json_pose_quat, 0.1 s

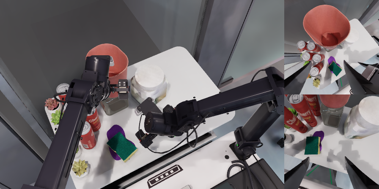R 206 -30 149, 55 16 -82, 29 -96 1, 87. L 330 73 294, 51 -27 -82, -47 -88 0, 87. Camera -153 191 1035, 47 -25 -85, -47 -88 0
{"right": {"position": [0.206, -0.030, 0.149], "rotation": [0.039, -0.944, -0.140, -0.295], "gripper": 0.087}, "left": {"position": [0.330, 0.073, 0.294], "rotation": [0.073, 0.925, -0.230, 0.294], "gripper": 0.087}}

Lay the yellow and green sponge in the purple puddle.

{"right": {"position": [0.203, -0.039, 0.152], "rotation": [0.037, -0.945, -0.143, -0.291], "gripper": 0.088}, "left": {"gripper": 0.088}}
